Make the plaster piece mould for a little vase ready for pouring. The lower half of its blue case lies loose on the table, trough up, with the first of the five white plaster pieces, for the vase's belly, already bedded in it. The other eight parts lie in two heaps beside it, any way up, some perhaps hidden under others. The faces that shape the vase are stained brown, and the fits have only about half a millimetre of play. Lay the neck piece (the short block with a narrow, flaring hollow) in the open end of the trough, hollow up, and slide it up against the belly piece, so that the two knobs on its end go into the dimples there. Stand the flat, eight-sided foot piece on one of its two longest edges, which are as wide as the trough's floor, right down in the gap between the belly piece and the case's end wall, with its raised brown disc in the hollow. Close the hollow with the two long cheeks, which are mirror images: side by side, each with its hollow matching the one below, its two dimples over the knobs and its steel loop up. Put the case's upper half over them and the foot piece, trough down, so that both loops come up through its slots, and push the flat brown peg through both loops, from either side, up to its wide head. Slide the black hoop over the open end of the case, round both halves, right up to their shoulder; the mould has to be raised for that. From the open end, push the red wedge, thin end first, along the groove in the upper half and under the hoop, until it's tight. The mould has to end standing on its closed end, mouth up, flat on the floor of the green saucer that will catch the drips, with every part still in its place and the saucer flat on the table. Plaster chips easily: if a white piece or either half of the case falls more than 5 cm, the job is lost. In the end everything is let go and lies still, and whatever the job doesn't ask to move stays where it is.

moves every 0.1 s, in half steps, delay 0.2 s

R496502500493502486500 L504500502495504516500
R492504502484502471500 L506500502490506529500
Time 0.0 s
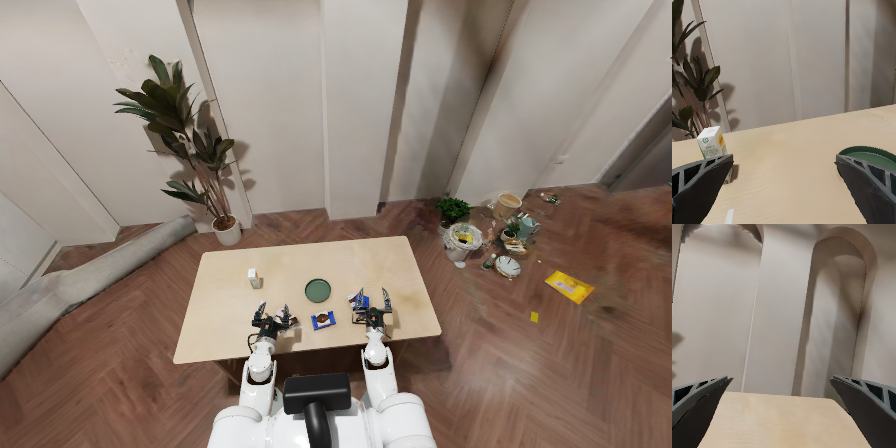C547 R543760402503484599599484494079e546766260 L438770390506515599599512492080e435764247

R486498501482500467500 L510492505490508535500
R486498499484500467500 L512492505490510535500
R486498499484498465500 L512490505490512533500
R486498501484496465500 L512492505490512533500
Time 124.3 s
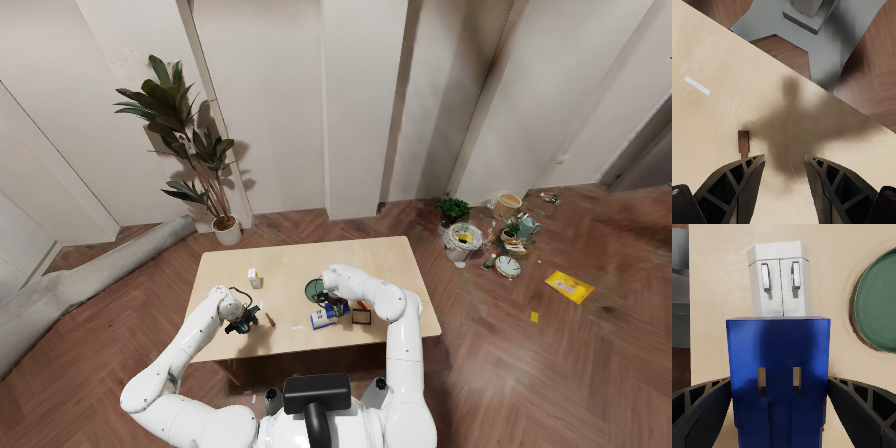C547 R502786391499600500478500598064e546679342 L414783370517599502421515440030e378708293

R486494503500494500490
R486496501500494500490
R486496503502494498490
R490496501
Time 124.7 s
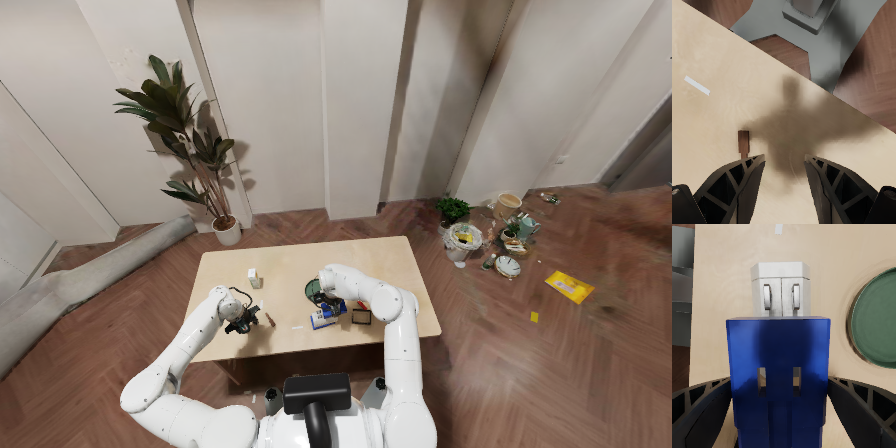C547 R500785392499600500474500597064e544679342 L414783370517599502421515440030e378708293

R494498500e504506502
Re508506502
hold
hold
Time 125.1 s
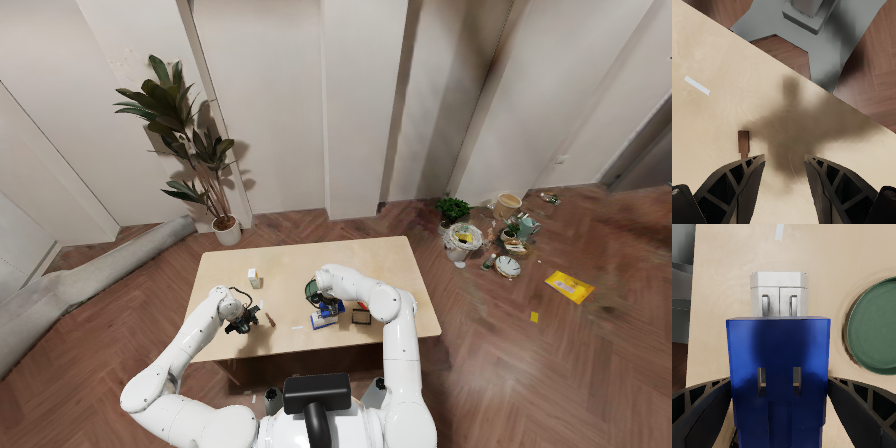C547 R498785392500600501472499596064e543679342 L414783370517599502421515440030e378708293

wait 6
R494500500
R488500497
R486500495
R484500493
R484502493
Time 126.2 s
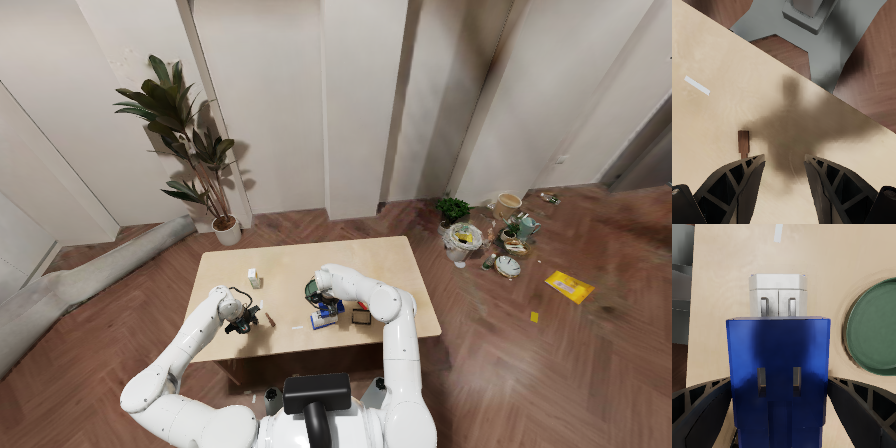C547 R497785391500600501473499596064e542680342 L414783370517599502421515440030e378708293

R484502495
R484502495
R484500495
R484502495
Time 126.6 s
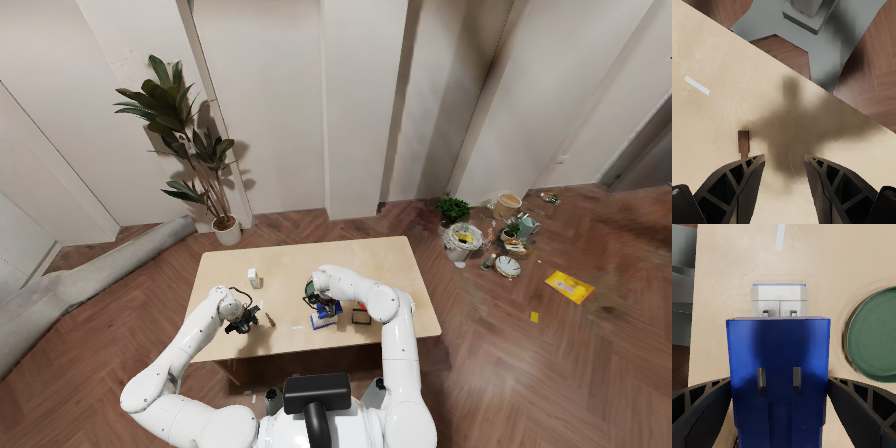C547 R494785391500600501473499596064e541680342 L414783370517599502421515440030e378708293

R484502495
R482502493
R484502495
R484502495498500500490
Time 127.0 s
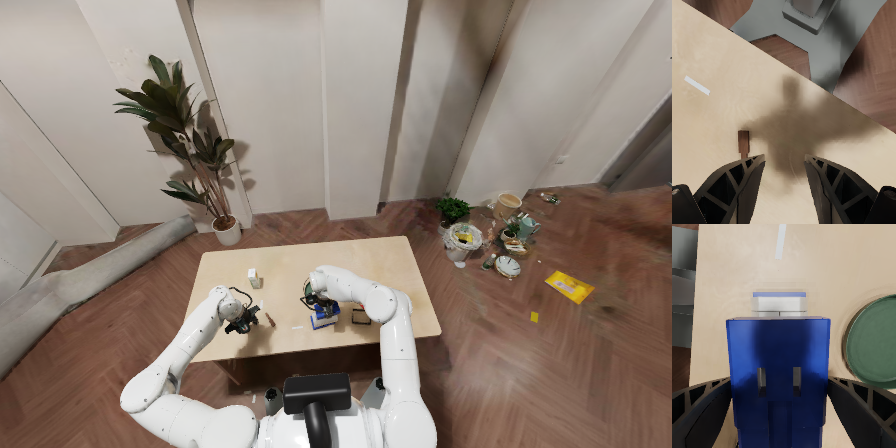C547 R492785390500600501473499596064e539681342 L414783370517599502421515440030e378708293

R484502495
R484500495
R484504493
R484506493
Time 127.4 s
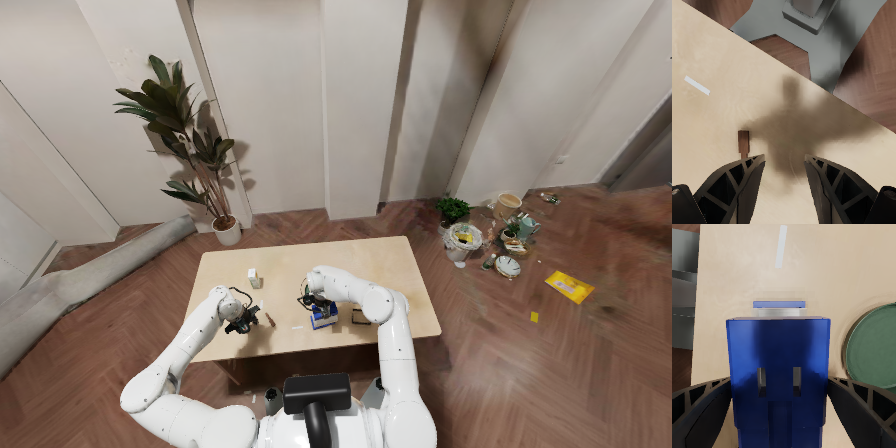C547 R490785389500600500473500596064e538681342 L414783370517599502421515440030e378708293

R486506493
R492508498
R494512498
R496514498
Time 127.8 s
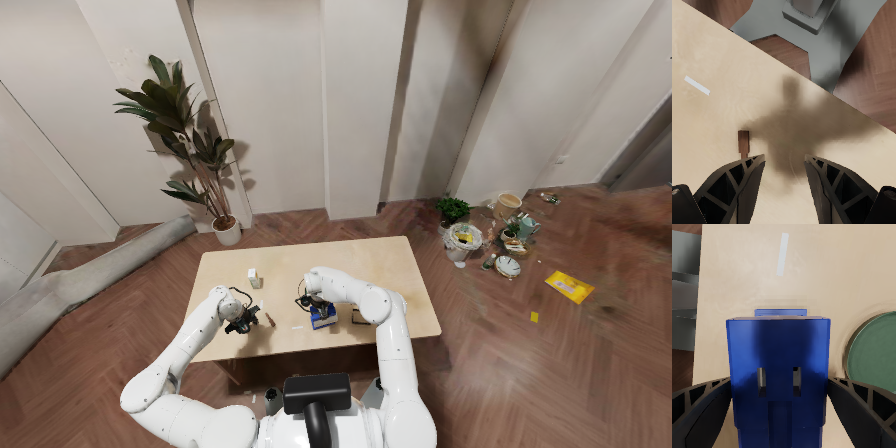C547 R488786389500600500473500596064e536682342 L414783370517599502421515440030e378708293

R498512498
R500510500
R500508500
R500508498
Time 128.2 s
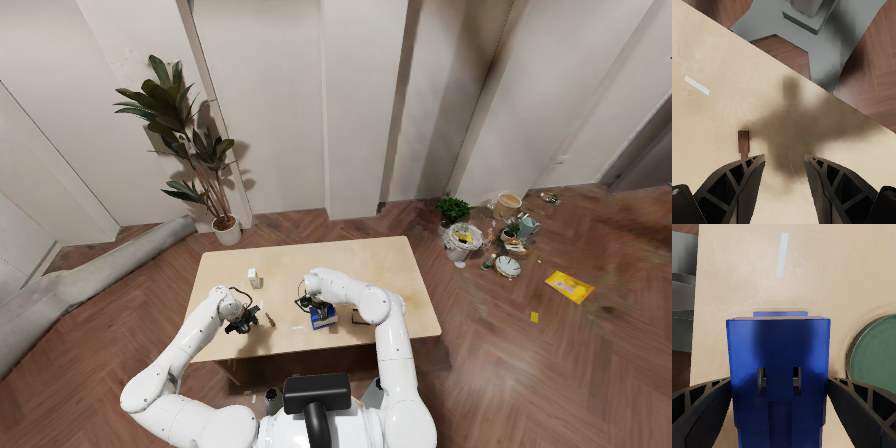C547 R487788389500600500473500596064e536683342 L414783370517599502421515440030e378708293

R500508498
R500508498
R500508498
R500508500
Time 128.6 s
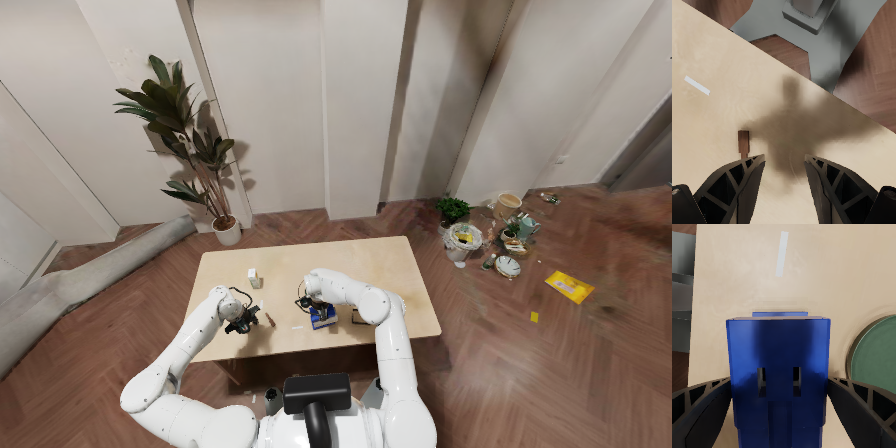C547 R487789388500600500473500596064e536684342 L414783370517599502421515440030e378708293

R500508500
R500510500
R500512500
R500516500
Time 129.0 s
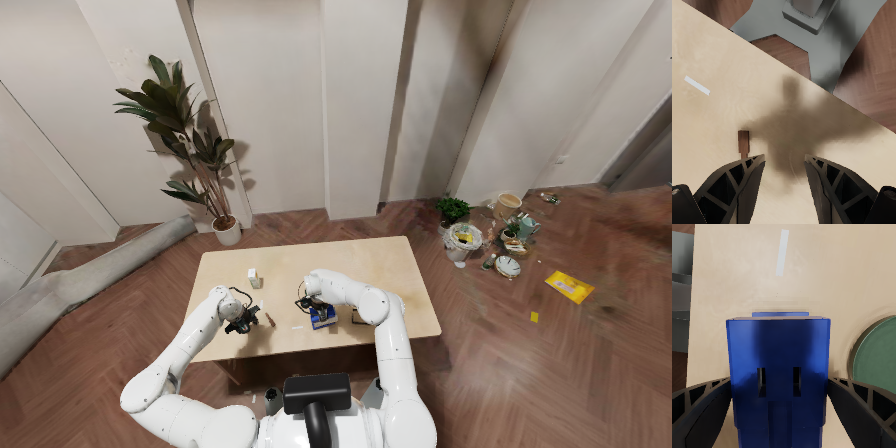C547 R487790389500600500473500596064e535685343 L414783370517599502421515440030e378708293

R500516500
R500512498
R500514498
R500516500
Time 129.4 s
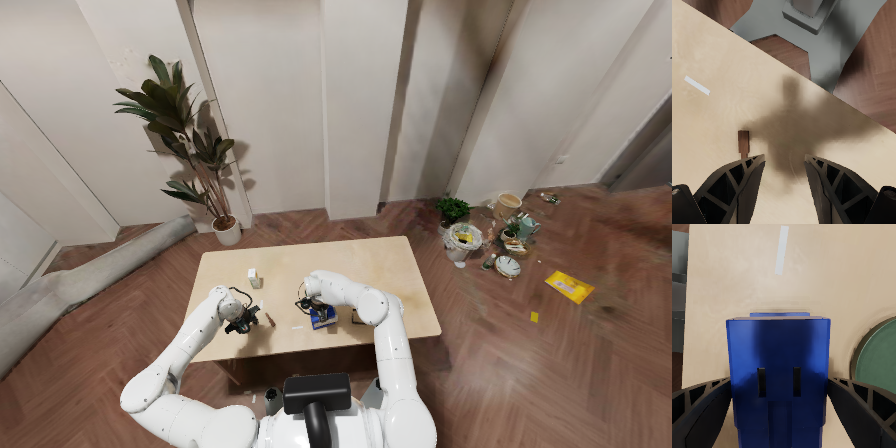C547 R487792389500600500473500596064e535687343 L414783370517599502421515440030e378708293

R500514498
R500512498
R500514500
R500510500
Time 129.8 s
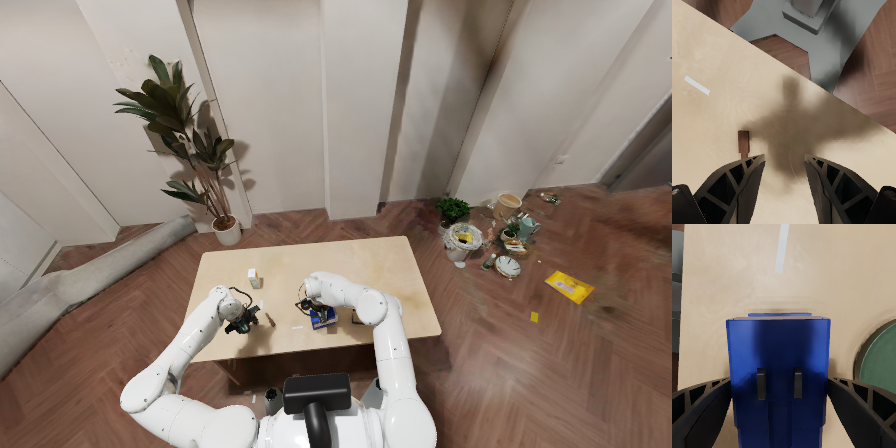C547 R487794389500600500473500596064e535688343 L414783370517599502421515440030e378708293

R500506498
hold
hold
hold
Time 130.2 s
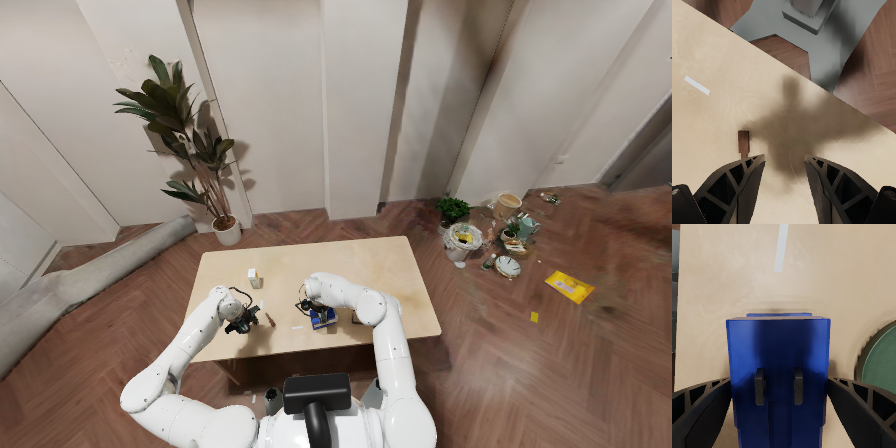C547 R487795389500600500473500596064e534689343 L414783370517599502421515440030e378708293

hold
hold
R500500500
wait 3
R500500500500500500514 L482498499
R500500500500500500512 L464498498
R500474500500500500510 L442498497
R500448500 L432498496
R486440501504510502500 L424498496
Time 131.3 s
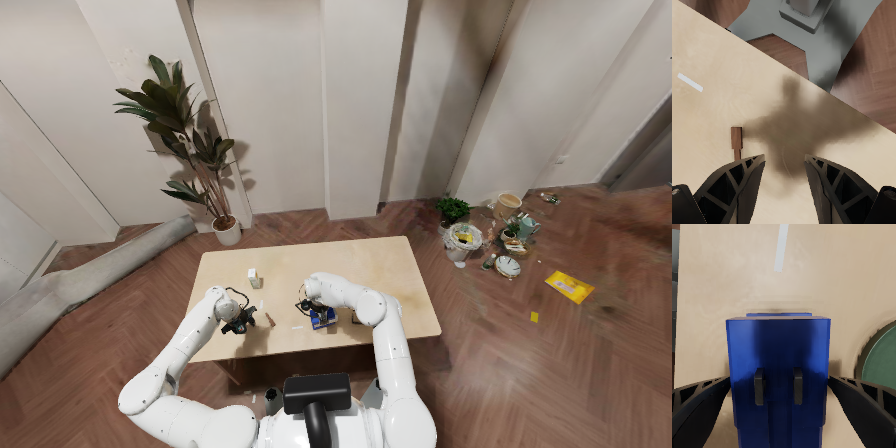C547 R487794388500600500473501596074e535687343 L408783369517599502421515441030e377707291

R472448500506516506500 L424498496
R474468496504512506500 L448498497
R468490496508520506500 L478498501
R452504493510530509500 L498498502
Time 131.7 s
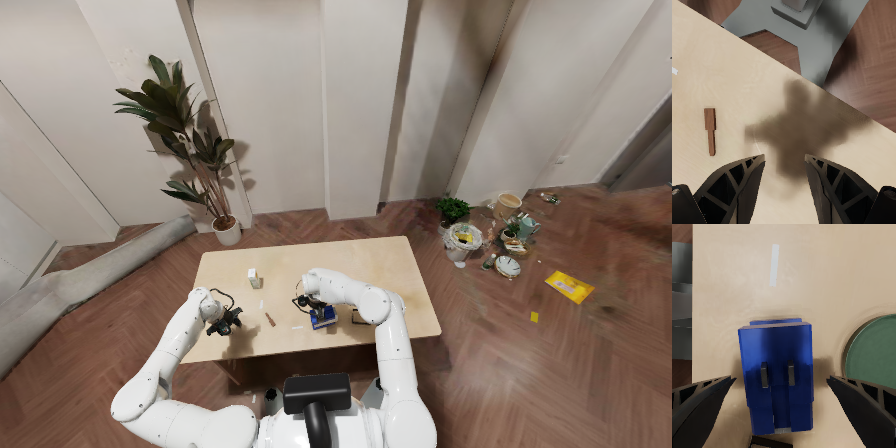C547 R483785389498600504483496598074e536684342 L394783368517599502421515440030e376706289

R441512484507530512500
R441518484507532514500
R441522483505532514500 Le500486504
R443524481505532514500 Le500486504
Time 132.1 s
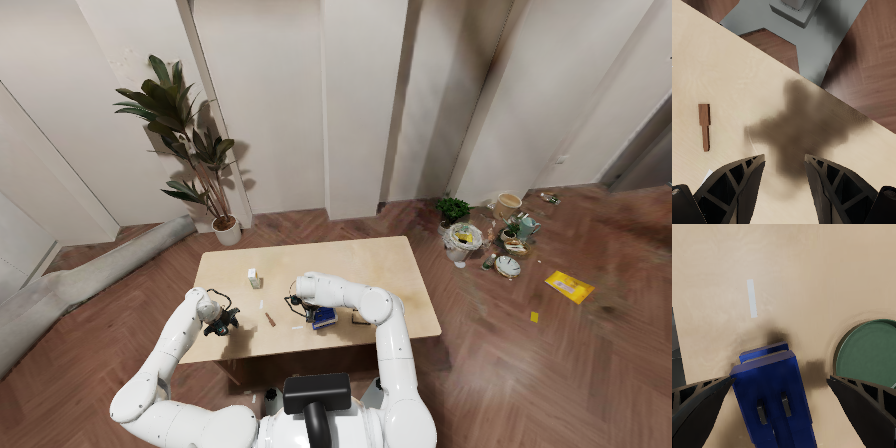C547 R472786388492599513507488599074e536689343 L394783368517599502421515440030e375705288

R441524481505532516500 L496498500
R441524479503532516500e488540499
R441526481501532518500e478532497
R443520489505530516500
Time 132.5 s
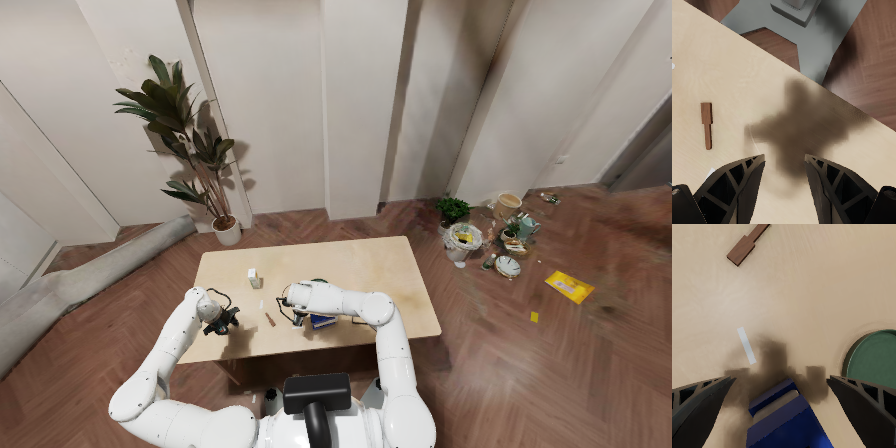C547 R462790386485597519529486595074e536698343 L394782368517599503421515441030e375704289

R445522487503532516460
R441524483501530518460
R441524483501530520471e470528492
R443522483501532520490e469524490
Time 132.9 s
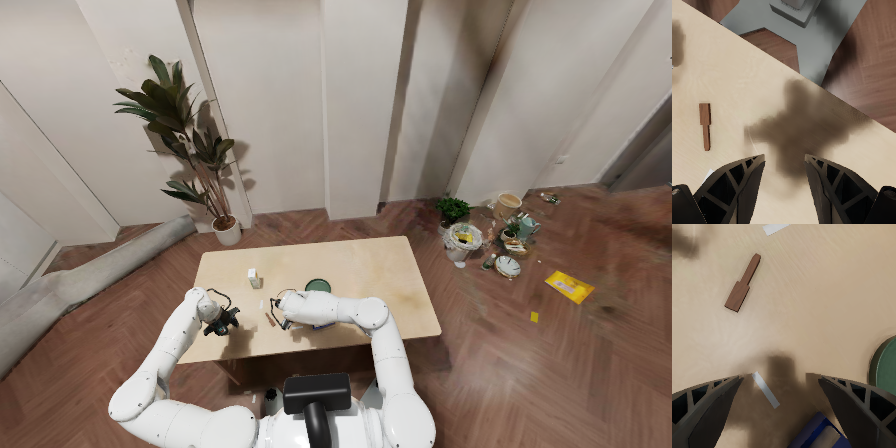C547 R451794385479594528551486585042e532705342 L394783368517599502421515441030e375704289

R468512492502518508500
R471512490500514508500
R466512496501518512500
R465514490501518514500 Le500488504
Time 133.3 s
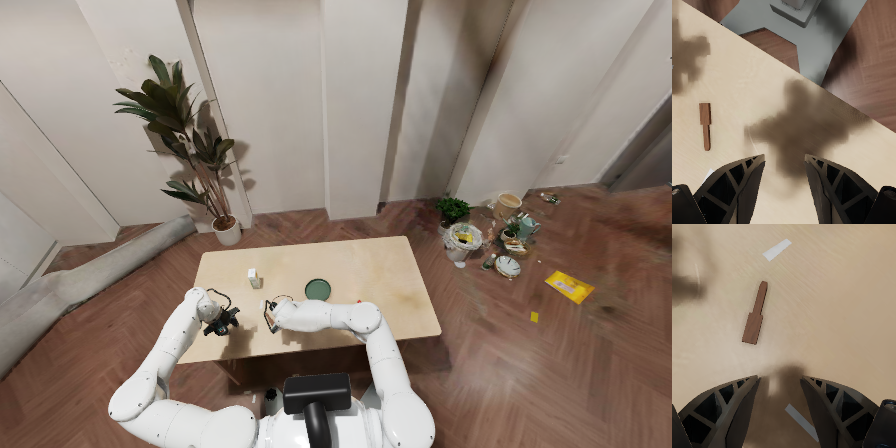C547 R443797383475591533566491575032e527709341 L394783368517599502421515440030e375704289

R479510491500510508500 Le500488504
R483508491498508506500
R482504497500510506500
R482506495500510506500
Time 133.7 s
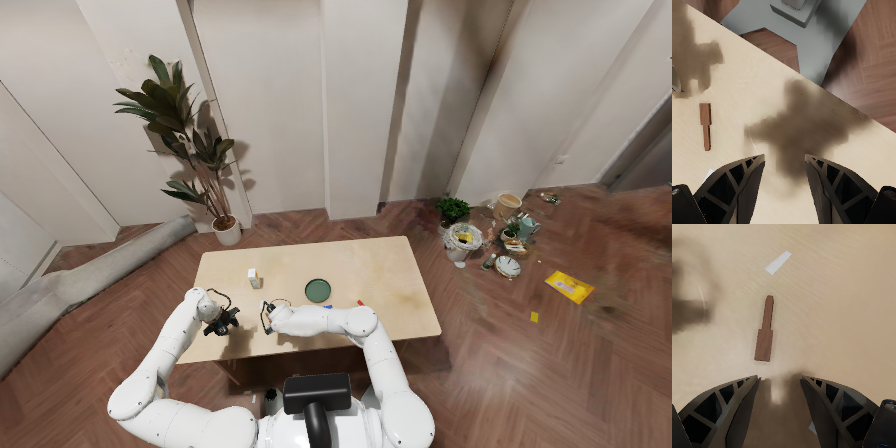C547 R437799382472589536573495568032e524713339 L394782368517599503421515441030e375703289

R484506495500508506500
R486506495500508506500
R486504495500508506500
R484504495500508506500
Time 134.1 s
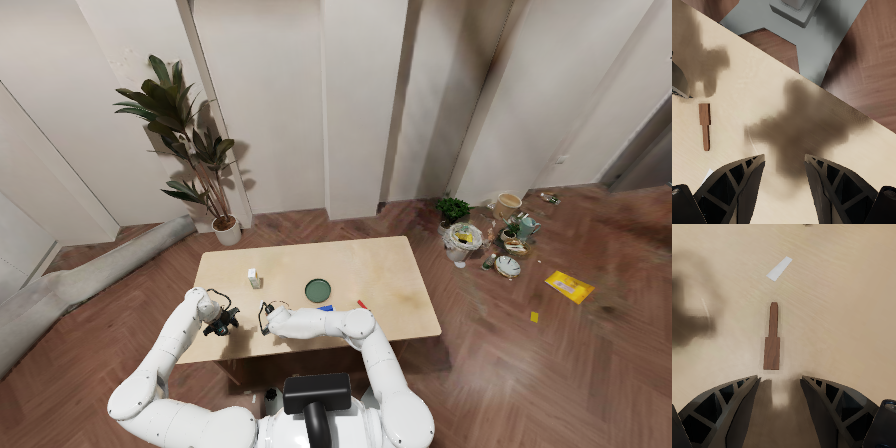C547 R434800382471587538577498564032e523715338 L394783368517599502421515440030e375703289

R490504497498504504500
R496502498
hold
hold
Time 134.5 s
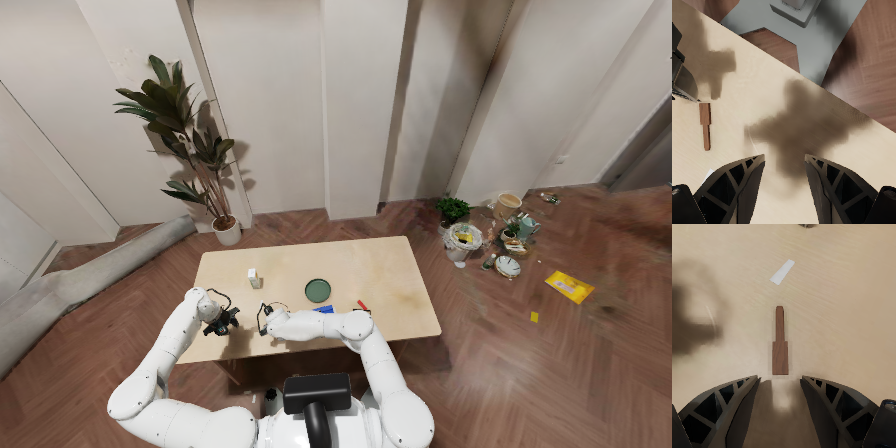C547 R432800381470587539579500562032e522717338 L394783368517599502421515440030e375703289

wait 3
R496516506
R493530512
R493534510
R496520504
